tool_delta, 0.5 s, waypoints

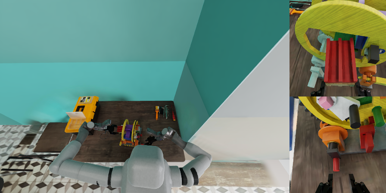R 1 1128 344, -73 68 -9, 13 27 95, 30. L -283 1041 435, 80 59 8, 9 2 -100, 54. Camera 1192, -1 77 64, 100 1 0

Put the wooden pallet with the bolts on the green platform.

R500500500500500500500 L509499511496500504459
